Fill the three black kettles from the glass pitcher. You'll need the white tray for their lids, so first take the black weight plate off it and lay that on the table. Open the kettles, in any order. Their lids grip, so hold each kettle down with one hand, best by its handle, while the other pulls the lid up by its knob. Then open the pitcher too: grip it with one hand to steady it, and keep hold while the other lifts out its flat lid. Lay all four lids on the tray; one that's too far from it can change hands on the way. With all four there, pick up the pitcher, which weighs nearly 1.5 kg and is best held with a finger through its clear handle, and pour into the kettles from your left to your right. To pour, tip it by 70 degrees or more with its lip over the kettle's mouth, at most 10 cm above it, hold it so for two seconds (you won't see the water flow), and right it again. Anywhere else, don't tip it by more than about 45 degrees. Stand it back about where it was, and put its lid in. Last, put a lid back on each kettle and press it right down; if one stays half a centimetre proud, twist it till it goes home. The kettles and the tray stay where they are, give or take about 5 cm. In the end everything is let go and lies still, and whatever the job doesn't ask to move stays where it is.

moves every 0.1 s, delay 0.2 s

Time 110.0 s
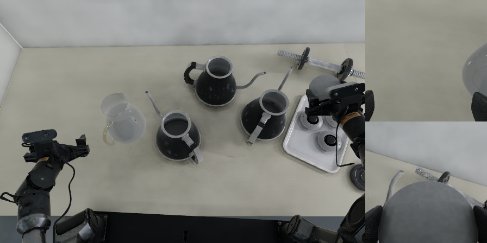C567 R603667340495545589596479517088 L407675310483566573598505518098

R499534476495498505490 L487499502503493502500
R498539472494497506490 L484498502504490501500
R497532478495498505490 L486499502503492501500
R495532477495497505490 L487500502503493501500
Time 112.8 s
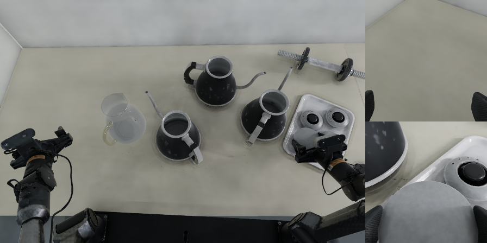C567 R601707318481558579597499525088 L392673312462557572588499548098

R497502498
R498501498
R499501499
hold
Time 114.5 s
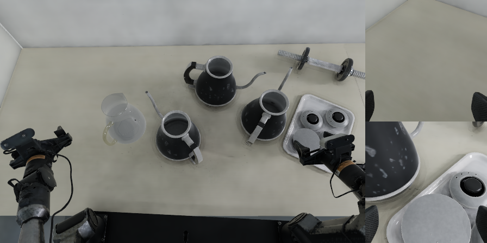C567 R596691313476557579595498530098 L391673312461557572588499548098

R441459497507489503500
R446465498506491503500
R453470498506492503500
R459474498505493502500
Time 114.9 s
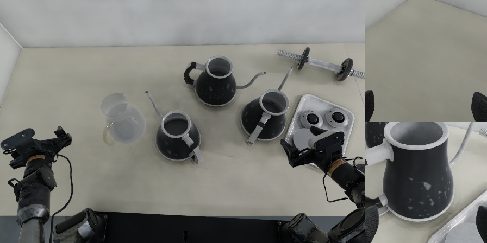C567 R578678312465551579591497542098 L391673312461557572588499548098

R475482500504497501500
R476483501503498502489
R472483502504497502489
R465479502505495503494
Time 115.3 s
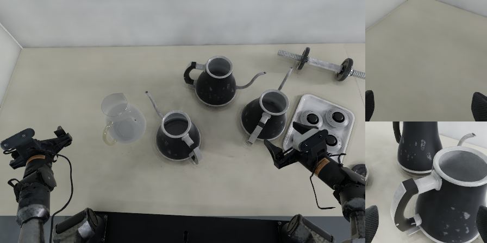C567 R564672311456547577586497551092 L391673312461557572588499548098

R477483503504498502500
R476485504504498502488
R471485505504496502488
R464483506505494503493
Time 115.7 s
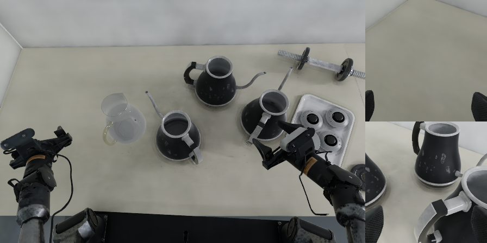C567 R555669311450544575582497557083 L391673312461557572588499548098

R475484507505497502500
R474485508505497502489
R470487508504496502489
R462487507504494503494
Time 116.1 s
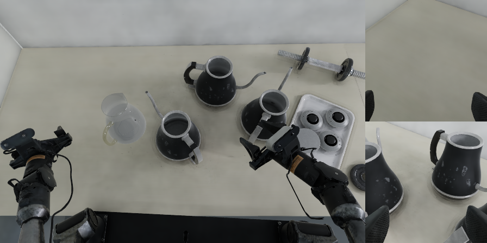C567 R543666311443541571578498563072 L391673312461557572588499548098

R473489507503497502500
R473491507503497502489
R468492507502497502489
R460491506503495502494
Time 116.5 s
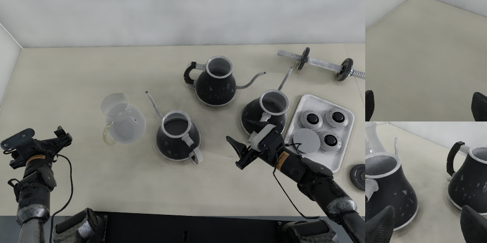C567 R531665311436539567572498570059 L391673312461557572588499548098

R471491506502497502500
R471492506502497502490
R466492504502497502490
R458492503502495501495
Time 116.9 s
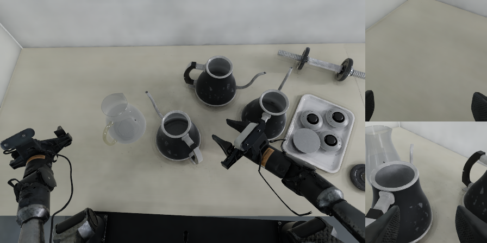C567 R521664312432537563568498574052 L391673312461557572588499548098

R470492504502497501500
R470492503502498501489
R465493502502497502489
R458493500501496502494
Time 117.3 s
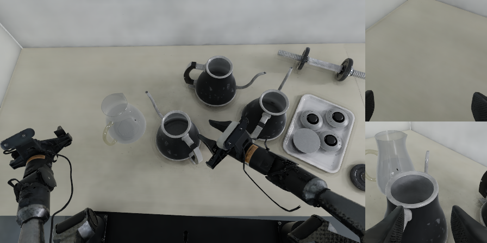C567 R510664312428536560563498577042 L391673312461557572588499548098

R469492502501498502500
R468492501501498502500
R464493499501498501500
R457493498501497501500
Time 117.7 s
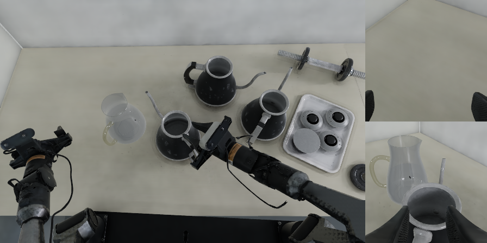C567 R498663311425535556560498580037 L391673312461557572588499548098

R469492499
R468493499501498501500
R464495497501498501500
R457495496501497501500
